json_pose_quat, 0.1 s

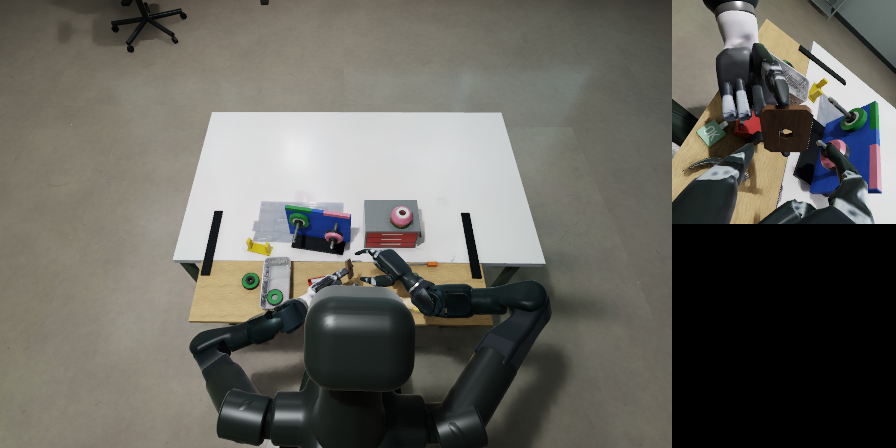R 418 -23 219, 12 81 -57, 81 25 53, 64, tips 8 81 176, 8 161 189, -5 90 119, -23 94 124, -42 95 121. L 420 16 197, 34 -81 49, 61 -20 -76, 72, tips -15 94 166, -14 188 170, 1 110 113, 22 112 112, 38 116 113. Camera -89 12 1257, 53 4 -85, 4 -100 -1
{"right": {"position": [0.418, -0.023, 0.219], "rotation": [0.163, -0.432, -0.772, -0.436], "gripper": 0.064, "thumb": [0.008, 0.081, 0.176], "index": [0.008, 0.161, 0.189], "middle": [-0.005, 0.090, 0.119], "ring": [-0.023, 0.094, 0.124], "little": [-0.042, 0.095, 0.121]}, "left": {"position": [0.420, 0.016, 0.197], "rotation": [0.377, 0.028, 0.506, -0.775], "gripper": 0.072, "thumb": [-0.015, 0.094, 0.166], "index": [-0.014, 0.188, 0.170], "middle": [0.001, 0.110, 0.113], "ring": [0.022, 0.112, 0.112], "little": [0.038, 0.116, 0.113]}}

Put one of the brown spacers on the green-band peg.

{"right": {"position": [0.416, -0.041, 0.217], "rotation": [0.168, -0.445, -0.775, -0.415], "gripper": 0.070, "thumb": [0.008, 0.082, 0.176]}, "left": {"position": [0.422, 0.018, 0.197], "rotation": [0.395, 0.049, 0.511, -0.762], "gripper": 0.027}}
